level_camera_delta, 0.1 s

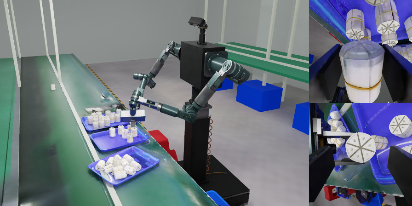R -137 703 1735, -26 67 -70, -9 70 71, 57. L -143 749 1680, -9 71 70, -99 0 -12, 38. Camera 884, 0 34 94, 100 0 0

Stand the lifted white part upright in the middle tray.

R500500500500500500499 L500498502501500501489
